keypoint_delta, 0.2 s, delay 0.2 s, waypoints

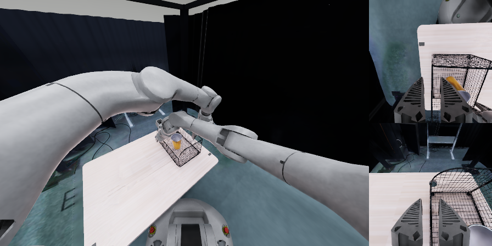R -193 607 568, -35 81 46, 80 0 61, 55. L 88 551 541, -14 97 19, -79 1 -61, 55. Base. Camera 694, 0 62 79, 100 0 0

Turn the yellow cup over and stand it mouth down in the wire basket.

R512470484497501497504501503 L507450489496500496501500504 B500500500
